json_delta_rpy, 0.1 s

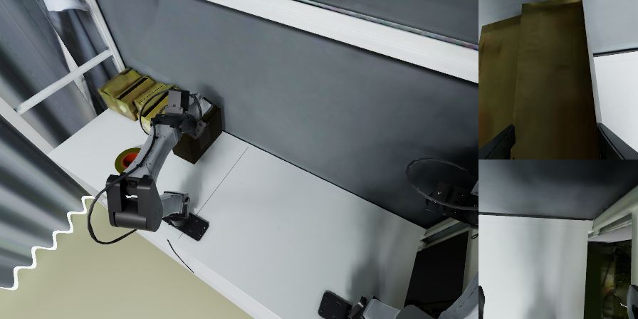R 274 -350 309, 50 -1 -87, 2 -100 2, 98. L 290 410 180, 68 18 -71, -4 -96 -28, 53. Camera -173 -26 851, 49 28 -83, 49 -87 0

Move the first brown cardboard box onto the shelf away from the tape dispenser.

{"left": {"position": {"x": 0.1, "y": -1.2, "z": -0.7}, "rotation": {"roll": -0.1, "pitch": 0.2, "yaw": -0.2}, "grip": 0.43}}
